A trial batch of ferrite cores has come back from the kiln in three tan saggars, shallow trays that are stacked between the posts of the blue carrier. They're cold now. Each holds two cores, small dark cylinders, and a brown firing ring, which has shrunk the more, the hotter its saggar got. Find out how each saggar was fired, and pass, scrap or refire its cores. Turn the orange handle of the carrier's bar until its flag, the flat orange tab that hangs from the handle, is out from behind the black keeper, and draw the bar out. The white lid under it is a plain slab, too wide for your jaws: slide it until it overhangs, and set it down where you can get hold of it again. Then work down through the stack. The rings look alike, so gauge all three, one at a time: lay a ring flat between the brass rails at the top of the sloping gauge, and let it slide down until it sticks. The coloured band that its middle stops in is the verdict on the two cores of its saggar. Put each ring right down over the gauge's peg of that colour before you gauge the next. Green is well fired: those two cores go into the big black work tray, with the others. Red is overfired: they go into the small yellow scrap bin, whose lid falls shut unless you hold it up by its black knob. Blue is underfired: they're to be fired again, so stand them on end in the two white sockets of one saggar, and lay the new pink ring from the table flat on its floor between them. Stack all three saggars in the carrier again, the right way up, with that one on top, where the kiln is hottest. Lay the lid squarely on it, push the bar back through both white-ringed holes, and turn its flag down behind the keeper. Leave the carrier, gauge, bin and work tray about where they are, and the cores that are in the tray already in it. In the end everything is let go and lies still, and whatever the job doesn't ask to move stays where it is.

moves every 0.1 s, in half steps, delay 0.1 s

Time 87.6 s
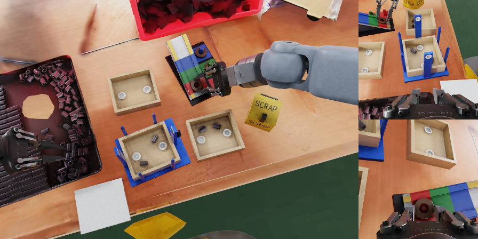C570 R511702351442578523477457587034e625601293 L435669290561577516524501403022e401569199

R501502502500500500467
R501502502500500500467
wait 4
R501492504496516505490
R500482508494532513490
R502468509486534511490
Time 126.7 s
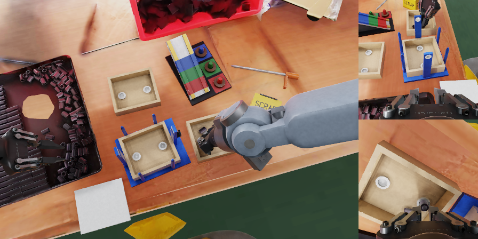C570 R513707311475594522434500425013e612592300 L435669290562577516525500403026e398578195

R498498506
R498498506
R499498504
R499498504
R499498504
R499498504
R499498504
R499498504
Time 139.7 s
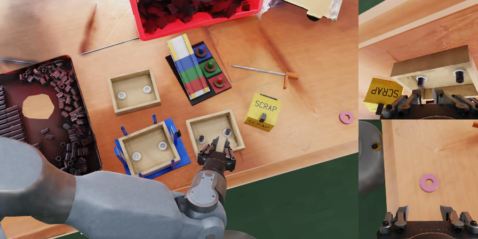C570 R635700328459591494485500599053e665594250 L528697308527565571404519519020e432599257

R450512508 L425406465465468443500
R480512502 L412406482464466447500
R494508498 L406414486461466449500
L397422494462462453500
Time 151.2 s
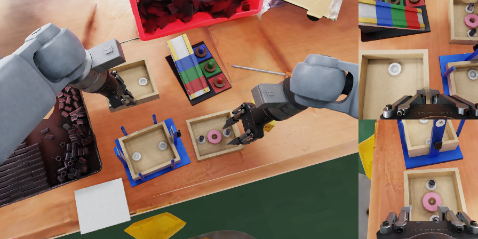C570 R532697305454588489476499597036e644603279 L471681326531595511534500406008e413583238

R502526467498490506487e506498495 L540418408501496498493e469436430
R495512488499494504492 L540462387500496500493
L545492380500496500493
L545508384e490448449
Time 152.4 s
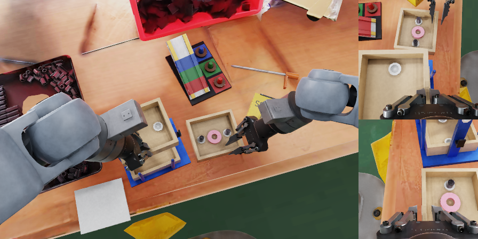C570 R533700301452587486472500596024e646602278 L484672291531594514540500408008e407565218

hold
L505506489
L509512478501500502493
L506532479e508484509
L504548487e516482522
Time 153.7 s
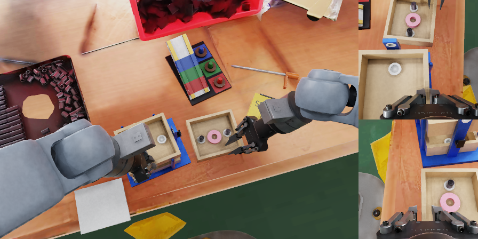C570 R533700301452587486472500596024e646602278 L485691289530594514540501408008e412563227

L498538499
L498528499
L500514500500500500516
L498506499500500500516e507494506
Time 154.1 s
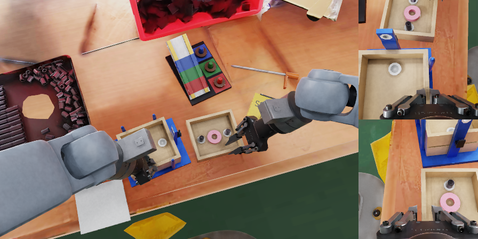C570 R533700301452587486472500596024e646602278 L485697288530594514540501408009e415563232

L498502499500500500513e507490504
hold
hold
hold
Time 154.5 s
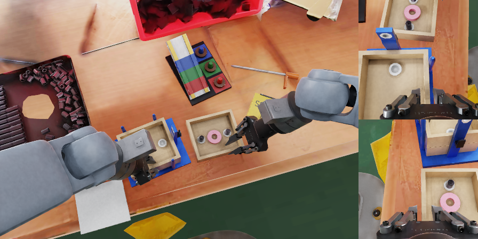C570 R533700301452587486472500596024e646602278 L485698288530594514540501408022e415563233

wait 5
R492516498
R483530495
R484536491
R488532492
R489526495
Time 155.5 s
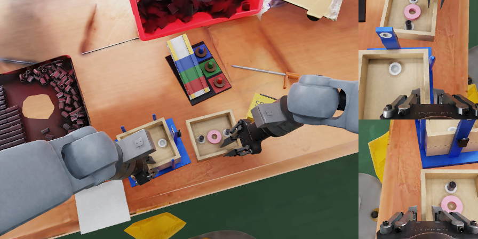C570 R529705300452587486472499596024e643604280 L485698288530594514540501408022e415563233

R492524493
R495514496500502500476
R501508498500502500476
R502502499500500500485
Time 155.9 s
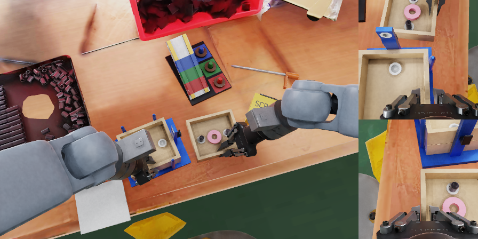C570 R528708300452587487472499596008e642606281 L485698288530594514540501408022e415563233

R503502497500500500493
R503502497500500500493
R501502496500500500493
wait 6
R501470498 L493474496501496498500
R501438498498498499493 L485448493503494497500
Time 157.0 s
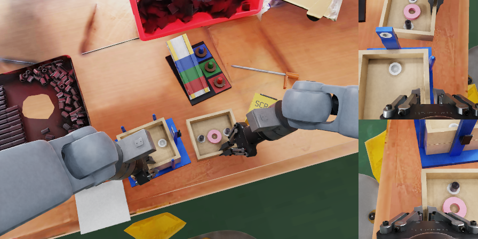C570 R529707299452587486473500596008e642605281 L484696288530594515541501409022e413562228

R488400505502496501493 L481430492517476486500
R481384509503494503493 L482428490528456477500e434512351
R477378501503492503493 L489438474528452471500e435538334
R476382503504494501493 L495442469526458470500
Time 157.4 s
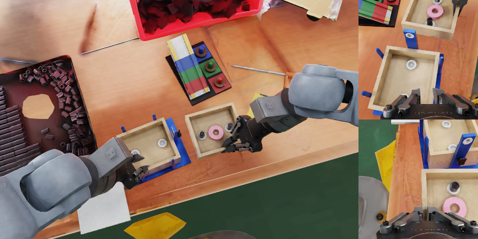C570 R527688298453587484469501595008e643599281 L479682288535586538564508424022e405569202

R463384499503494503493 L481462452526454462500
R453388496503494503493 L472476439528452456500
R428422489503494503493 L471488424524450447500
R409454483503494503493 L447480426529442440500e727738169
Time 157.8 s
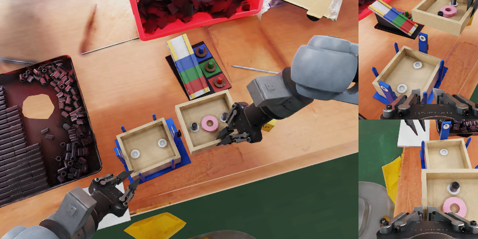C570 R520670297453587483466500594008e640593284 L475678280540571558581502441022e404594162

R399492476502494501493 L416496404523436432500e762626213
R397508482502494501493e403464559 L404508390519438430500e752538281
R405520484502494501493 L408518395512450433500e689492371
R410520487504496501493 L425516409509462434500
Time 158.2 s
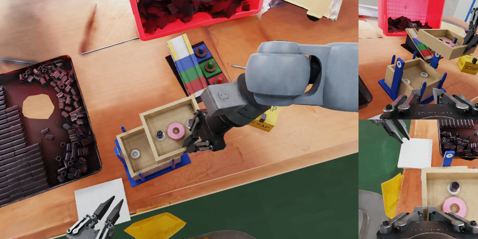C570 R497670290453586481461499592008e622589295 L463675261540536584589462474022e444620115

R432516490e427486528 L425530415507468435500
R450510491500498500493e444478519 L428544414504472432500
R475502507 L439572425498478430500
R489496509 L451594439496482430500
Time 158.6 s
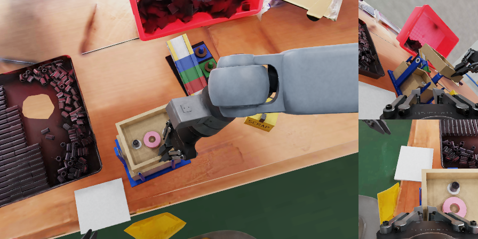C570 R487673287454587480460500592008e610586300 L450681245535512593563424486022e457623110

R497494510e492462500 L470612468492486429500
R496492507e488450498 L484622489488490429500
R497492510 L498602512489496440500e488580547
R498494508 L503582524488498450500e487564544
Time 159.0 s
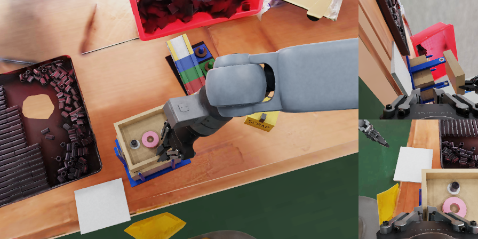C570 R487673288454587480460500592008e608581300 L448703242533502595520402495022e456635116

R496494507e489460497 L505548531491498466500
R496492507e485448495 L508530528492500477500
R499494510 L503510518497498489500e479504513
R500496508 L503504505e482494505
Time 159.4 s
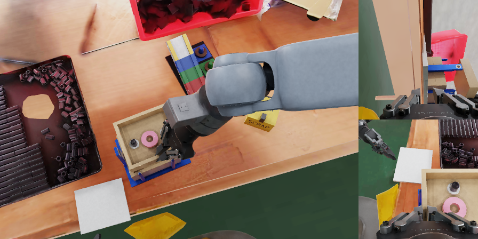C570 R487673288454587480460500592008e606576300 L448709248531500595501400500022e454642121

R497496503 L502502499
R497496503
R497496503
R497496503
R498496501
R499496502
R499496502
R498496501
R498498501
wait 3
R488502498
R476506495
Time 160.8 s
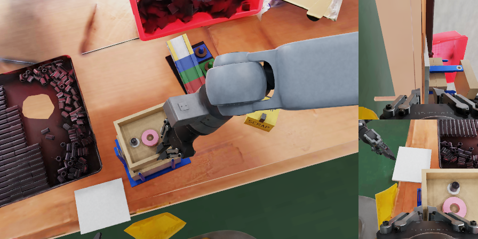C570 R486673288454587481460499592008e605575300 L449709248531500595501400500022e452641122

R482524497e467486505
R492540500e470486503
R505546506
R501542502
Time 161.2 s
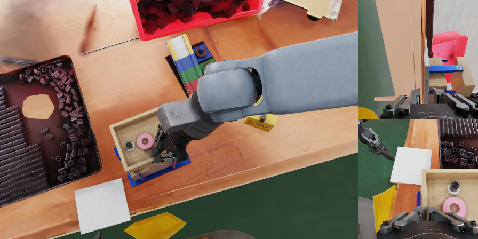C570 R484679288453586481460499592008e600574301 L449709248531500595501400500022e452641122

R501536502
R502528501e481492501
R499528502e479488500
R501530502
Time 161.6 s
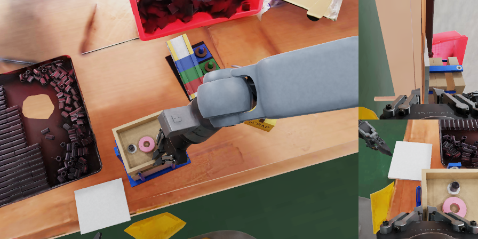C570 R484686288453586481460499592008e598576301 L449709248531500595501400500022e452641122

R502526501
R502522501
R499512502502500501516
R499506502502500501516e492492500
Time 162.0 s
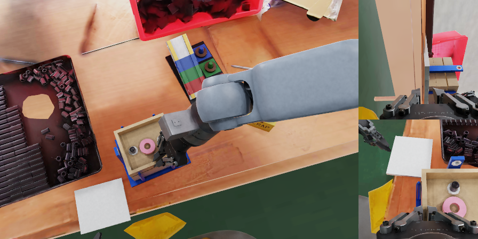C570 R484690288453586481460499592009e596576302 L449709248531500595501400500022e452641122

R500502500500500500513e492490500
R504502499
R504502499
hold
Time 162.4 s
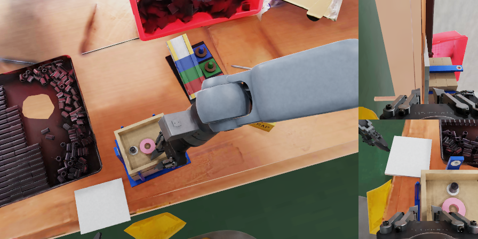C570 R484690288453586481460498592022e595576302 L449709248531500595501400500022e451642122

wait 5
L507500519
L514498538498502499500
L516494543e474504517
L516496536e468502517
L517500528
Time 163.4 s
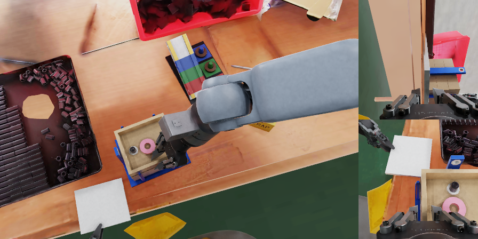C570 R484690288453586481460498592022e595575302 L450709255532501595501400501022e449643124

L515500525
L508498515501500498477
L505500506501500498477e488498505
L504502501501500498486e489496503
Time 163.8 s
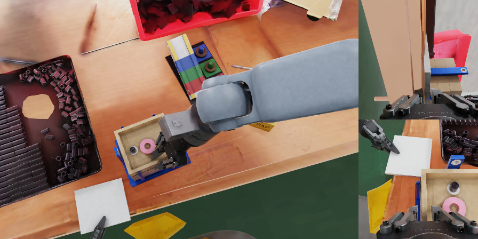C570 R484690288453586481460498592022e595575302 L452709258532501595501400501011e448643126

L504502499500502500493
L504500499500500500493
L502500499500500500493
hold
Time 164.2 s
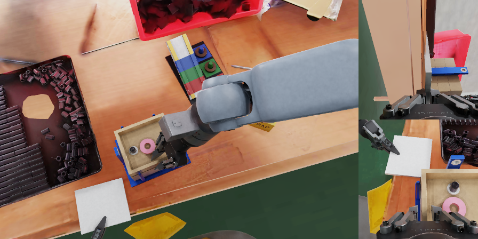C570 R484690288453586481460498592022e596575301 L452709258532501595501400501008e446643126

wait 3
R513476506 L502472501505500497493
R524452509 L502440501509500497493
R543432523501508502500 L499398502523496492493
R556426529501512504500 L501372502534494489493
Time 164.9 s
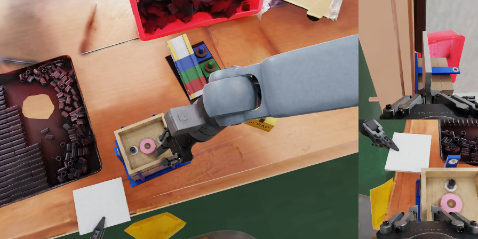C570 R488684290453586482462499592022e601572300 L452701258531496595499400496008e447641124

R580454547503514505500 L522392511528494492493e512492489
R599484561503516505500 L540416520521496494493e515500492
R615506568498518506500 L585444536512496495493
R614506572500518506500 L615464547507494498493
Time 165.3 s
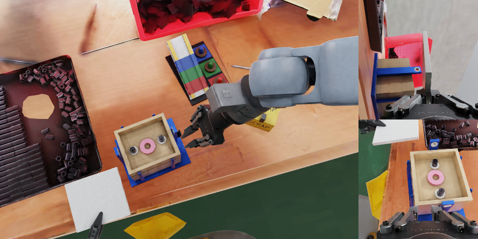C570 R508676302448584488473497596022e623569291 L460682261526478594495402479008e452640121

R615512576500518506505 L628454553494494500493
R614512580500518508505e599548440 L617442554482494505493
R617518583500518506506e591558440 L601438551480496504493e559494476
R613520582500520508500 L585450551480496504493e560508489
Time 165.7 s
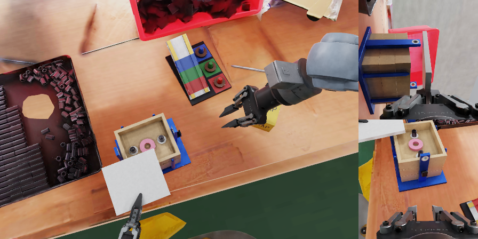C570 R532679316443582494485496599027e642575279 L483677272523491597498400491008e462643119

R611522582500520508500 L547476545484496504493
R618528581500520506500 L522492538489498503493
R620534580498518506505e536542463 L504500522493498502493
R621534582498518506505e530544471 L502492509
